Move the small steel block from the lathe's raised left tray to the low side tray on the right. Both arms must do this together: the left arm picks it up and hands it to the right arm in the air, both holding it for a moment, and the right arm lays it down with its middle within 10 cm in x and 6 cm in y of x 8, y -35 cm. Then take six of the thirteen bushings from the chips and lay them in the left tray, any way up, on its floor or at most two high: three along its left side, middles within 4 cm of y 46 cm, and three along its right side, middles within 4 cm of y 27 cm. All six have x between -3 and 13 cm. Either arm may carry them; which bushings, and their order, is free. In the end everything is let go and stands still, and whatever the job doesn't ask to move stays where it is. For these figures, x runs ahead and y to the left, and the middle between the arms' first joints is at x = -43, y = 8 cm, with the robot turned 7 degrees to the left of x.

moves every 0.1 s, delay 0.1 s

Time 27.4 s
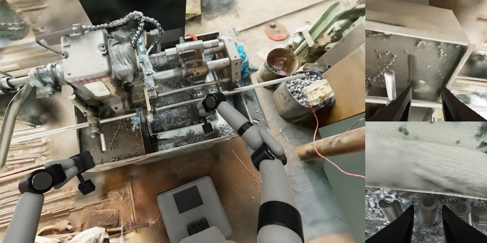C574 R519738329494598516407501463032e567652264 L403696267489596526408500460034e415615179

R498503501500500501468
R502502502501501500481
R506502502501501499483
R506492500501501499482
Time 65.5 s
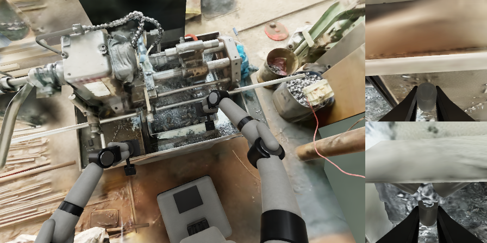C574 R529738332506599515402509484019e561641266 L441719285495596528401499485020e420631200

R499472497 L502469494
R496465500 L501464494
R497474504 L501476495
R501489504 L500489497
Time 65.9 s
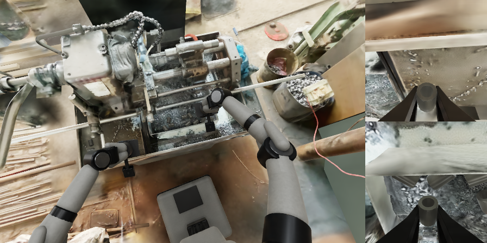C574 R527730329506599513402508483019e566637266 L442709283495596529401500485020e419626197

R504498503 L500498497
R503501501 L501498498
L501498498
L501498499
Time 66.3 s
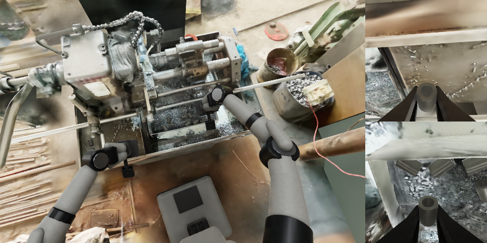C574 R528727331506599515402508483019e567635266 L442708283495596529401499485020e419625197

hold
hold
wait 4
R496486496 L493496499
R493472492 L487493498500499499490
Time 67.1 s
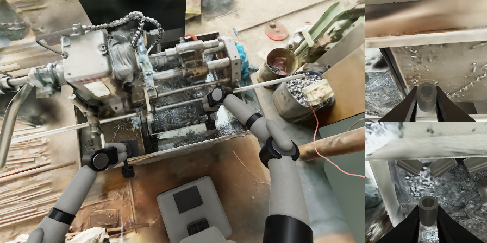C574 R528727330507599514402509484019e567634266 L442708282495596529401499486020e418624196

R485469489 L481491498
R478468492503500502490 L480490500500498499490
R474482484 L479489501
R473490481502500502490 L477490500500497500490
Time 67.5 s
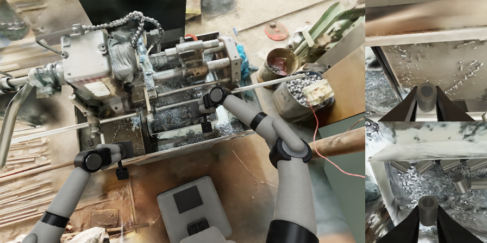C574 R521717325505599515402508483019e571628265 L437705280496596527401500485020e418622194

R473494481 L478491499
R472493480 L477492499500498500490
R470492481501499501490 L477493499499498500490
R466490481502498502490 L477494499
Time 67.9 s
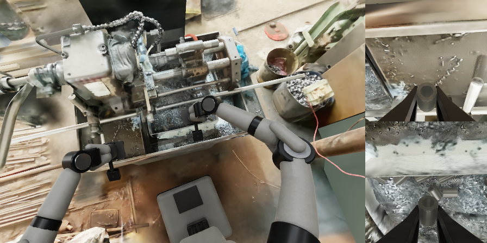C574 R511716316505599516401507485019e572627264 L429702279495597526401500483020e417620193

R476494487 L485495501
R478494488 L485496500501498500490
R476493485502500501490 L483497498
R469492480 L476497497500497500490
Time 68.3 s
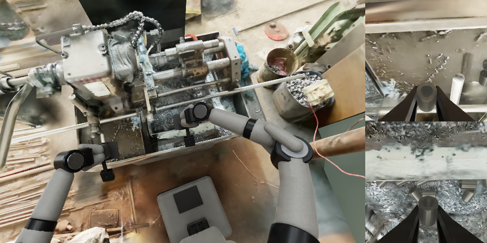C574 R502715310504598518401507484019e570627264 L424701279495597525402500482020e417620192

R465492477501498502490 L475499496499497499490
R467492481502499502490 L478500496
R468493481 L479501495499498499490
R466494482501499502490 L479503493
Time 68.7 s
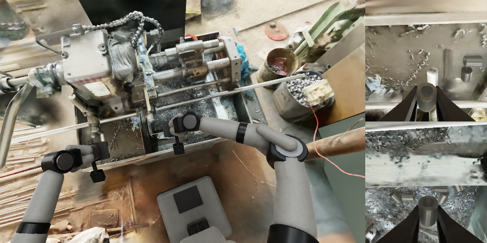C574 R491712302502598520401505484019e567627265 L416699278494597525402499480020e417619191

R464494483 L478503494499498499490
R464494483501499502490 L478504494499497499490
R463495484 L478505494
R464496485501499502490 L480508492
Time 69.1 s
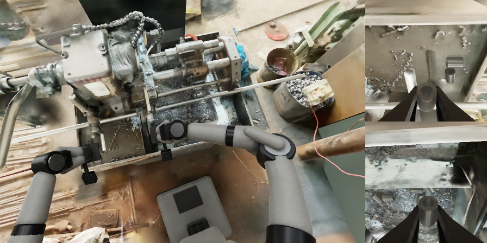C574 R478710296500598521401504484019e560629266 L408699276494597524402499478020e416620191

R462496487 L481510491499498499490
R465497491502500501490 L484515489498497499490
R464497493 L487517489498497499490
R461496493502500502490 L491520491
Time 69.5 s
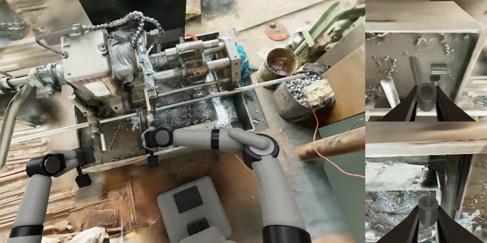C574 R465709290499598522402503483019e551631266 L402702273494597522403499476020e416621190

R461496496502500503490 L491521493500498499490
R462497500502500502490 L493523496
R462496505502500502490 L495523498
R464497510 L497522501
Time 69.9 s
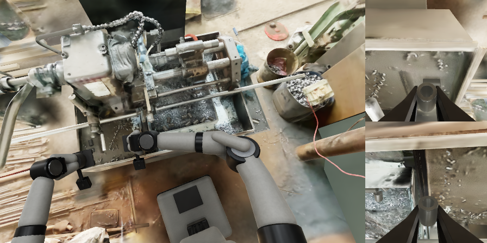C574 R451709290497597524401501484019e539634265 L399709270493598521403499475020e416624190

R466498513501498502490 L498521502
R473507516 L501517505
R478516514 L501514504
R486520507 L500509504
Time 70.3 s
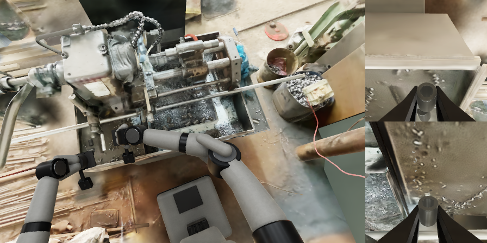C574 R441710297497596527401501484019e527636261 L397715270493598520403498474020e416628191

R492519503 L501507503
R494511501 L501506503
R496506501 L500506502
R496502500501499501516 L500506502500499499516
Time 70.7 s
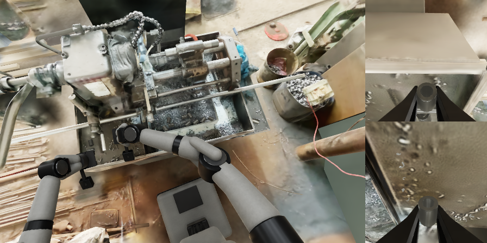C574 R439717298497596526401501484019e521638259 L397717270493598521403498474020e416629192

R496501500501499501516 L500505502500499499516
R498501501500500501515 L499504501500499499515
R500501502 L498504499
R501497501 L499492496
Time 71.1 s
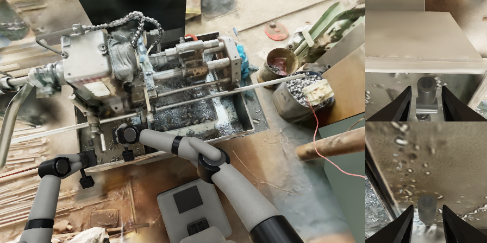C574 R439717298496596527401501483033e521639258 L397717271493598521404499474035e416629192

R500491499 L501479493
R500486498 L502469492502501500500
R500485497 L497468492503501502500
R500486499 L498477491
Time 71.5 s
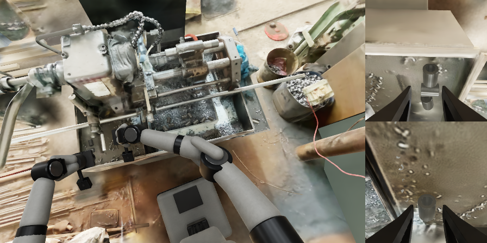C574 R439715297495597525401500483033e523638259 L399709270495597523403501475035e415624189

R501491500 L498488494
R501493501 L500490496502501501500
R501493500 L501491494
R500492499 L500490494502501500500
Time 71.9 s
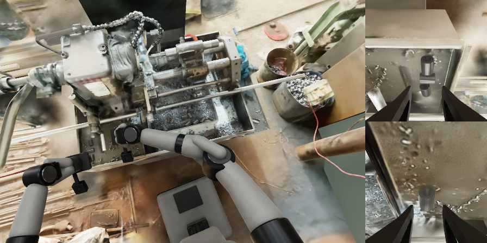C574 R439711296495597525401500483033e524637260 L398703267493597524403499475035e415619185

R500494500 L499490497
R500495500 L501493498502500500500
R501496501 L502496498
R500495500 L502496498502501500500
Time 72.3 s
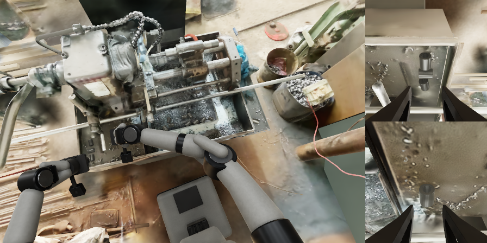C574 R439710296495597526401500483033e525636261 L398699266493596526403499476035e415617182

R500496500 L500495498
R500496500 L500495498
R500496500 L500496499
R500497501 L502499499
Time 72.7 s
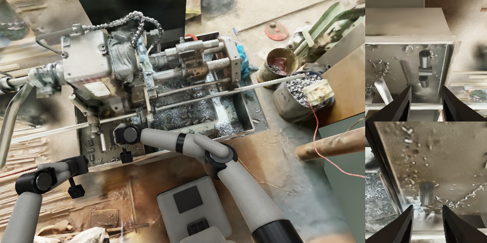C574 R439709296495597526401500483033e526636261 L398697265492596527403498476035e415615180

R500498501 L502501500
L502502500
L502501500
L502501500
hold
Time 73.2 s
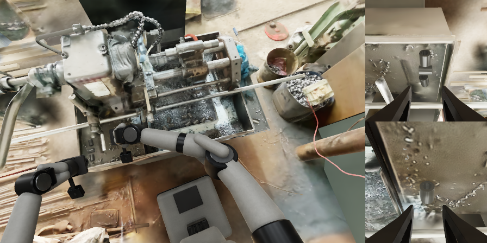C574 R439708296495597526401500483033e526635261 L398697265492596527403499477035e415615180

hold
hold
hold
R509501493499499501500
R519502486
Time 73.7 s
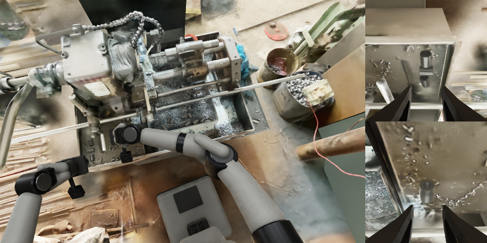C574 R439708295495597526401499483033e527635261 L398697265492596528403499477035e415615180

R530503487497499501500
R536503492497499501500
R538502499497499502516
R537502502497498502516
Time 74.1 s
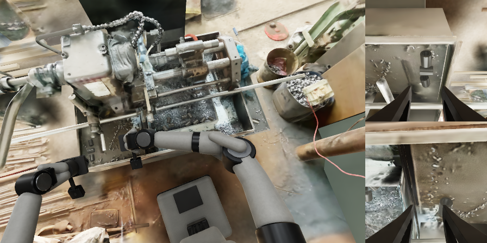C574 R450709289493597522402497480036e540634265 L398697265493596528403499477035e415615180

R536500508497498502510
R536501509497498502500
R536501509497498502500
R536501509497498502500
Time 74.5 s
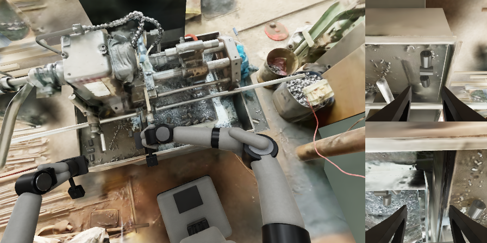C574 R464709291490598517403494478048e553632266 L398697265493596528403499477035e415615180

R535500509497498503500
R535501509497497503500
R534503513496497502500
R531505517496497502500
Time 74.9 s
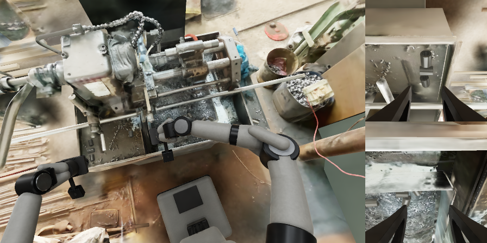C574 R478710294487598513404490475048e564629266 L398697265493596528403499477035e415615180

R523508525497498503500
R517510533497499503500
R511516533497498502500
R503519528496498502500
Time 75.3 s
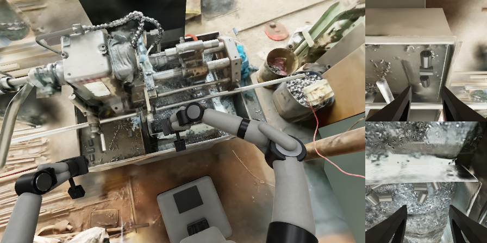C574 R488712305484598508405487473048e567629265 L398697265493596528403499477035e415615180

R495520518496497502500
R494520513497498502500
R495520508498498502500
R495517504
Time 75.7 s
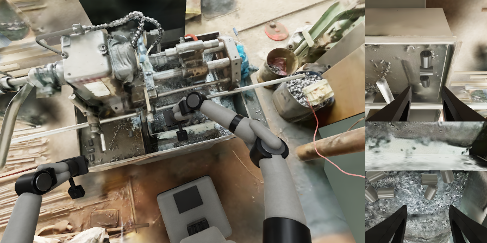C574 R488719314482598505406484471048e559635267 L398697265493596528403499477035e415615180

R495515501
R495512499
R497510500
R498508500
